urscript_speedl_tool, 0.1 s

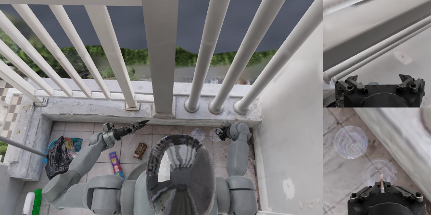R 355 1453 380, -13 97 19, 65 -6 76, 6. L -94 1159 373, 92 -26 28, -9 -86 -50, 96. Camera 1555, -1 93 37, 100 1 0

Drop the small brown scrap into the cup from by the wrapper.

speedl(in_tool([-0.001, 0.001, 0.055, 0.00, 0.00, 0.00]), a=5) # right
rq_move(255) # right
speedl(in_tool([0.000, 0.000, 0.000, 0.00, 0.00, 0.00]), a=5) # left
rq_move(2) # left
